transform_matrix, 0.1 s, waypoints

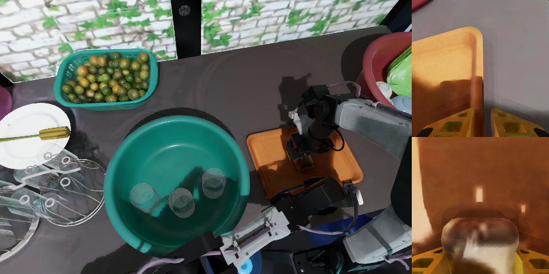R 298 -340 23, -7 1 -100, 2 -100 -1, 46. L 177 -384 17, 18 -83 -52, -95 -2 -30, 12. Camera 103 9 700, 42 -9 -90, -21 -98 0
right matrix: 0.997 0.022 -0.070 0.298 0.022 -1.000 0.006 -0.340 -0.070 -0.008 -0.998 0.023; gripper: 0.046
left matrix: -0.240 -0.953 0.183 0.177 -0.554 -0.020 -0.832 -0.384 0.797 -0.301 -0.524 0.017; gripper: 0.012

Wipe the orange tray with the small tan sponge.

right matrix: 0.998 0.017 -0.066 0.294 0.018 -1.000 0.008 -0.346 -0.066 -0.009 -0.998 0.052; gripper: 0.040
left matrix: -0.244 -0.951 0.188 0.175 -0.577 -0.014 -0.817 -0.382 0.780 -0.308 -0.545 0.013; gripper: 0.006
